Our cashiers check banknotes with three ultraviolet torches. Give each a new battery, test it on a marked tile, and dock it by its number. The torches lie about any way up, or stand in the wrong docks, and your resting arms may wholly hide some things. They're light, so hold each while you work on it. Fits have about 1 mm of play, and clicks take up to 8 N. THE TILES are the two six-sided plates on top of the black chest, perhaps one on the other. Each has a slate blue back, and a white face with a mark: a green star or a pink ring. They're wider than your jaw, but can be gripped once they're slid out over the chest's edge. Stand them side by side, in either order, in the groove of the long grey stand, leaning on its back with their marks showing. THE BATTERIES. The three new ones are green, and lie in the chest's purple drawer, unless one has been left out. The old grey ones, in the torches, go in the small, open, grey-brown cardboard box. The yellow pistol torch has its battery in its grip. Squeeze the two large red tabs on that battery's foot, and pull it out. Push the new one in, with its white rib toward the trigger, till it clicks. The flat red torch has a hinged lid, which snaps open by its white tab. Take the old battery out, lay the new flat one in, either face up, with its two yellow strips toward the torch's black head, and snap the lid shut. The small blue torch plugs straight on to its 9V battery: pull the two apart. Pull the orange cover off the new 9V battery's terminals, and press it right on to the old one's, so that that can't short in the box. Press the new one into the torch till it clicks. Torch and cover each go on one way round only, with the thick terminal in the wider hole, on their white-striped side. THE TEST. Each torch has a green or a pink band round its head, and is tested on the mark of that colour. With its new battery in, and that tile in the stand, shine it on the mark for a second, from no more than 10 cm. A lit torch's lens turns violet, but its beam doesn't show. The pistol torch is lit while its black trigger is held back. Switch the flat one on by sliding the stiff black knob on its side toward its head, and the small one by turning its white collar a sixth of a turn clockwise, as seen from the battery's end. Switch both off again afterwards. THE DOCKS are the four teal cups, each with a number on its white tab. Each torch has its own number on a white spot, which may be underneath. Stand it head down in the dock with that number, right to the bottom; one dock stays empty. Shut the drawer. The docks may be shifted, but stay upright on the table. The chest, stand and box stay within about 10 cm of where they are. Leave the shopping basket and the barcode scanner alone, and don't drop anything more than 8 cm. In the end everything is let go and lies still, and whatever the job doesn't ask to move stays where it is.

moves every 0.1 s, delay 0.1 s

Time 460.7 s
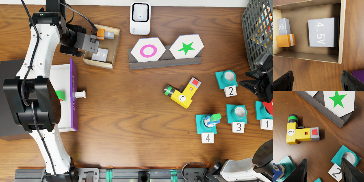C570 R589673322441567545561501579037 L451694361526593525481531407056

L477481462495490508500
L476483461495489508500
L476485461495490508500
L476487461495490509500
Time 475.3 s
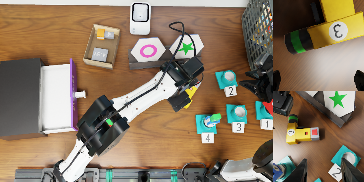C570 R589673322441567545561501579037 L537707317512599511562501422084

L527496514503481497500
L528496514503482497500
L520497510502486498500
L514502510502488499500
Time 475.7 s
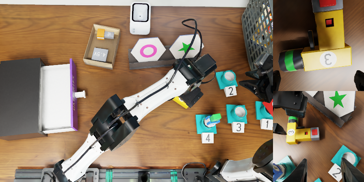C570 R589673322441567545561501579037 L546706321513598514574500432084

L510506509502491500500
L509509508503493500500
L507508506502494500500
L508506506503495500500
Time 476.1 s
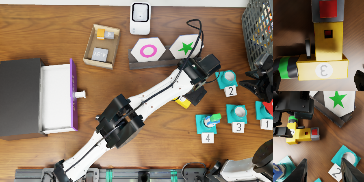C570 R589673322441567545561501579037 L549708322512598514579499438084

L509504508503495499500
L509504508503496499500
L509505508503496499500
L507503507503496500500
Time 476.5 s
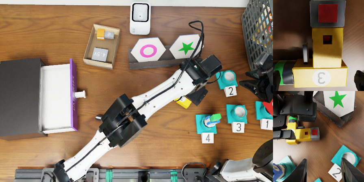C570 R589673322441567545561501579037 L551710323512598514580499440084

L505501506503497500500
L504499505503498500500
L502498504503498500500
L502499504502498500500
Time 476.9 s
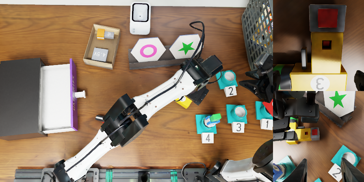C570 R589673322441567545561501579037 L552712324512598515581499442084

L502499503
L502499503
hold
hold
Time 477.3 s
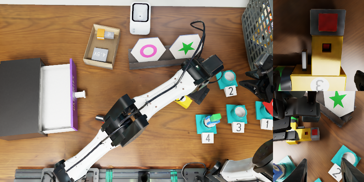C570 R589673322441567545561501579037 L552711325512598517582500443084

hold
hold
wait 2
L503510500501501499500
L505518501502501499500
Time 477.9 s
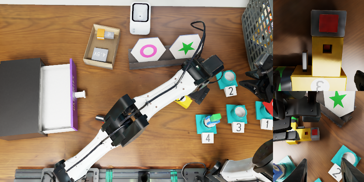C570 R589673322441567545561501579037 L553711325512598518582500443084

L503525500502501500500
L498523497
L497522498
L498520500
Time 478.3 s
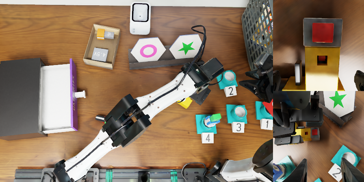C570 R589673322441567545561501579037 L555715326515597520582500443084

L498519501
L499517501
L500514502
L502511504
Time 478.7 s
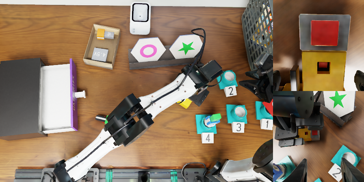C570 R589673322441567545561501579037 L555720326512597519582501443084

L503509505
L503505505
L502503504
L501502503
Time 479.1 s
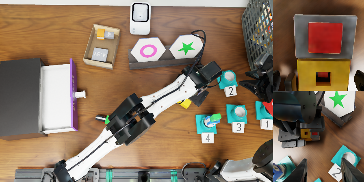C570 R589673322441567545561501579037 L556723327512597519582501443084

L501501503
L501501503
hold
hold
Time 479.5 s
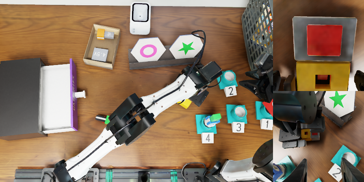C570 R589673322441567545561501579037 L556723327512597519582501443084

hold
hold
hold
L500500500500500499460
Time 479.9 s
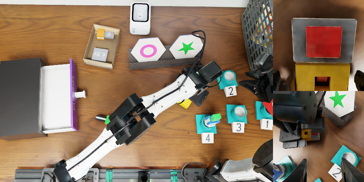C570 R589673322441567545561501579037 L556724327512597520582501443084

L500499500500500499460
L499500498499500500460
L498500497499500501460
L498500497499500501460
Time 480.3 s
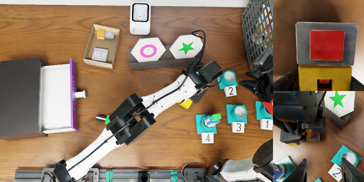C570 R589673322441567545561501579037 L557723328514597520582501443052

L498500498499500501460
L498500498
hold
hold
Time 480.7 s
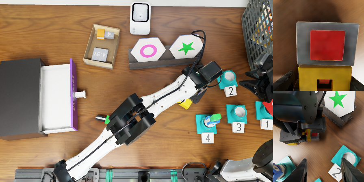C570 R589673322441567545561501579037 L556723327513597520582501443052

hold
L499485500500501499490
L499471499501501498490
L495463497505506492490
L493456495510510485490
L486453491512513482490
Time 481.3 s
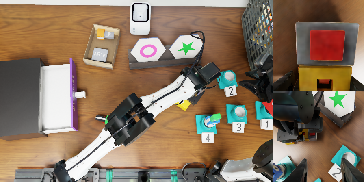C570 R589673322441567545561501579037 L555724326512597519581501442052

L483454490513515481490
L482458492513515481490
L480463491513516482490
L481466490513516482490
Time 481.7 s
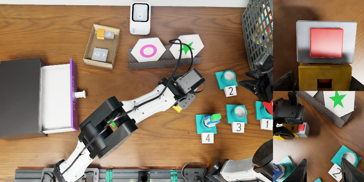C570 R589673322441567545561501579037 L548715321535589528571494430052

L483466489513517482490
L484465488514517481490
L485465488514517480490
L484465487514517480490
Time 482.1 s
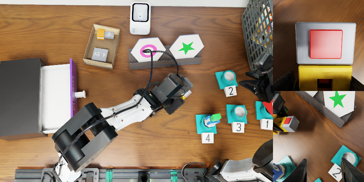C570 R589673322441567545561501579037 L541711318554577532559492419052

L485466486513518481490
R487498495495504499530 L485467485514518481490
R473497490491509499530 L486466484514519480490
R474496488491508499514 L492471487511515485490
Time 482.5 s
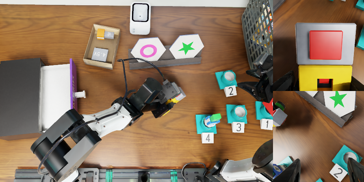C570 R587673322441567544563503578059 L535707314572562532545493411052

R471493485488511499500 L493472487510514486490
R470497485485514499500 L493470486512515484490
R470500485485513499500 L492470488511513485490
R470498484485515499500 L491471487511514485490
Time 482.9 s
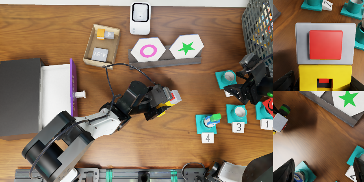C570 R576671318445572542568510573066 L531704311582550528534496406052

R469499484483517498500 L490470485512515484490
R473500485485516498500 L490472486511514485490
R474499485485517498500 L489473484511514485490
R472500484483518498500 L489472483512515484490
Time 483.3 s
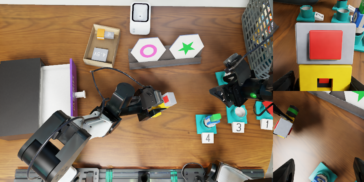C570 R566669314449578537574518565066 L527701309589539524526499403052

R475500486485517498500 L489476484510514486490
R475499485485518497500 L488481482509515487490
R473498484484519497500 L486483481510516486490
R476497487487518497500 L487488482508514489490
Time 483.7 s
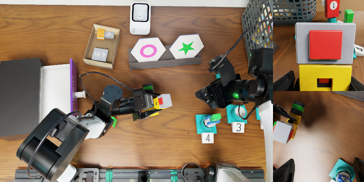C570 R553669309454584528581527552066 L523693307597520517515509402052

R477493490488519496500 L492494484503511494490
R474490490489520496500 L496495487501508497490
R477489492491518496500 L498494492501505497490
R478492493490519496500 L498494495502503497490
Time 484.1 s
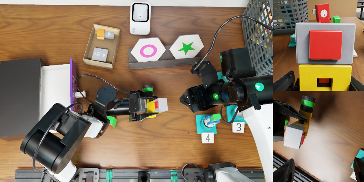C570 R541668304458589520587532538066 L521692303599514509508512401052

R479493494490518496500 L497494496502502498490
R479495495490517497500 L497495496
R486496499493515497500 L498495497
R490500502496512497500 L499494498
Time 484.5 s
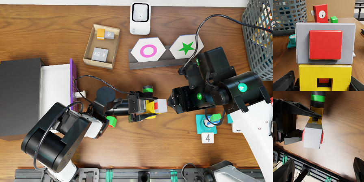C570 R532666300462592513591534523066 L521692303599513508506512401052

R493504503498509497500 L500494499
R494506504499507497500 L500495500
R495507505500506497500 L500495500
R496508504500505497500 L500496501
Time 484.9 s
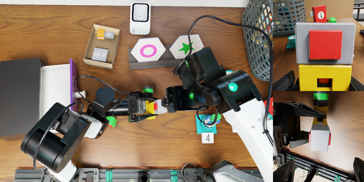C570 R528667299463592512592535515066 L521692302599512507505513401052

R497509503499504497500 L500498501
R497511502499504496500
R497512501499504496500
R499511501499503496500
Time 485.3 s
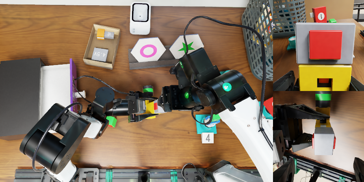C570 R526668299463592511593535512066 L521691302599512507505513401052

R502508502500503496500
R503507503500502497500
R503506503501502497500
R503506503501501497500
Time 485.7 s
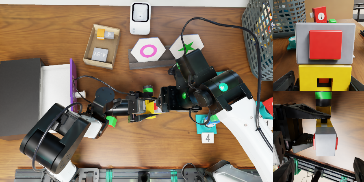C570 R525669299464593511593535510066 L521691302599512507505513401052

R503506502501501497500
R503505502501501497500
R502503501
hold
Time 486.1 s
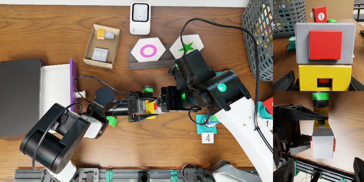C570 R526670300466593512594533510066 L521691302599512507506513401051

hold
hold
hold
R495510500499499502500
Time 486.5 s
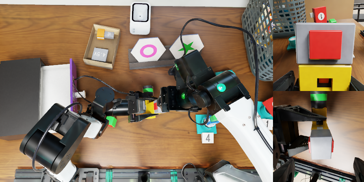C570 R526670300467594512594532510066 L521691302599512507506513401051

R491519500499499503500
R492517497498499502500
R493515496497499502500
R492513499498500503500
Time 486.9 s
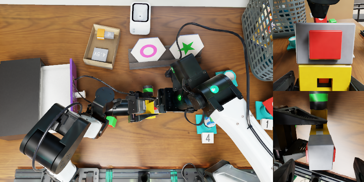C570 R525676300466593512594532510066 L521691302599512507506513401051

R492515498498500502500
R493511497498499502500
R494508497
R495507499
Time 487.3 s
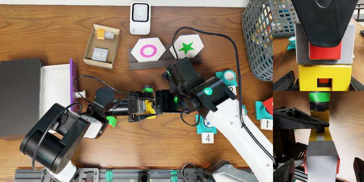C570 R523680301466593512594533510066 L521691302599512507506513401051

R495508499
R495508499
R495508499
R495508498
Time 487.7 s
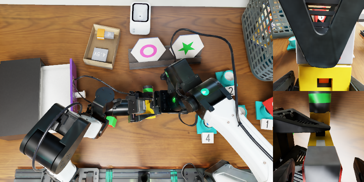C570 R522683301465593513594534511066 L521691302599512507506513401051

R496506498
R497503498
R497500498
R497500498
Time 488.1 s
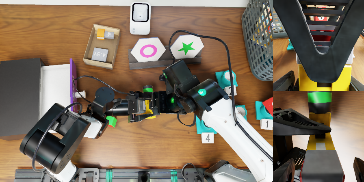C570 R521685301465593512594534511066 L521691302599512507506513401051

R498500498
R498500499
R498500499
R498500499
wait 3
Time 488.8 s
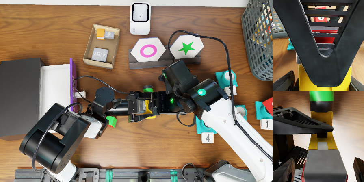C570 R520685301464593511593535511066 L521691302599512507506513401051

hold
R500500500500501500460
R501500500500501500460
R501500500500500500460
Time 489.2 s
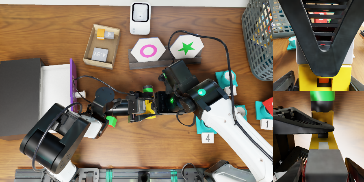C570 R520685301464593511593535510040 L521691302599512507506513401051

R500499500500500500467
R500500500500500500468
R500499500500500500468
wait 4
R501494501 L499502500499500500490
R502487502502500501490 L499505500498499501490
R501481503503500502490 L498507501497498502490
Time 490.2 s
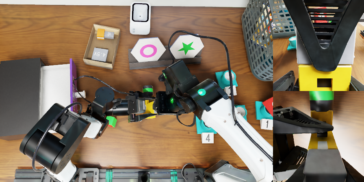C570 R520685301464593511593535510033 L521691302599511507506513401051

R501476504505500503490 L497510501496498502490
R501471505506500504490 L496513501496497503490
R502468506507500505490 L495516502495496504490
R502465506508500506490 L494519502494496504490
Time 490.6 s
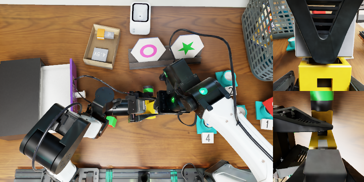C570 R521683301465593510593534509033 L521691302599511507505513401051

R502463506509500506490 L493521502494496505490
R501463506509500506490 L493523501493496506490
R500465505509499506490 L494524499493496506490
R498469505508499506490 L495522497494497505490
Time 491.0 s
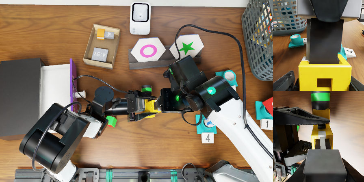C570 R523677301464592513593535509033 L520692303599513509508511401051

R498469504508499506490 L495521496494498504490
R499470503507499506490 L495520495494499504490
R501474502506499504490 L495519494495499504490
R502476502506499503490 L495517494495499504490
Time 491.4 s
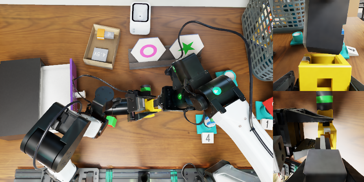C570 R523673301461591515592537510033 L520693304598514511510510401051

R503476502506499503490 L495517494495499504490
R503477502506499503490 L496514495496500503490
R502479503506499503490 L498510497
R501481503506499503490 L499505498
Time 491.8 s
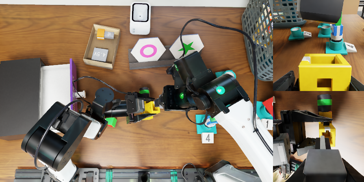C570 R523671301461591515592538510033 L519696303598517511510507401051

R501483503505500503490 L499502499
R502483502505500503490
R502484502505500503490
R501486502505499502490
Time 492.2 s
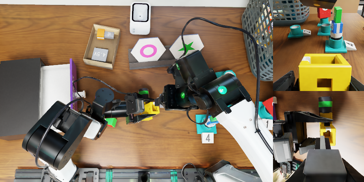C570 R523669302460590516592538511033 L519697303598518511510506401051

R500492501503499501490
R500497501
hold
hold
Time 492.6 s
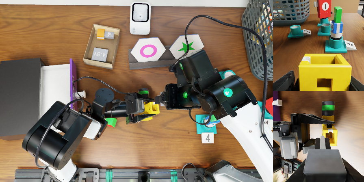C570 R524666302459589519591539513033 L519697303598518511510506401051

R491500513504497500490 L490496506500496500490
R482499525507493499490 L480493513500492500490
R481501526507492499490 L480490513501493499490
R480507528507491497490 L479484515503492498490
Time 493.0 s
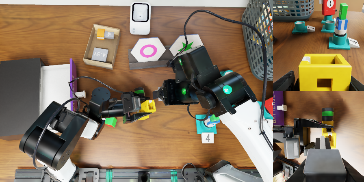C570 R521664307457587523590540518033 L514698306597519516516504401051

R477507529509489496490 L476484516503492499490
R473504535511487496490 L471483518502490499490
R481506524507491496490 L481485511503494498490
R481507525508491495490 L482485510503495498490
